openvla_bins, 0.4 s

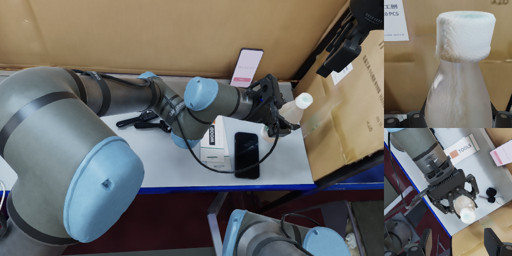R 258 -128 551, -16 43 89, 48 -75 45, 63. L 277 -30 793, 87 16 46, 6 90 -43, 58. Camera 825, 16 -43 -89

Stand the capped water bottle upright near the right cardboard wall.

129 128 128 129 128 128 184 153 139 152 128 128 128 52
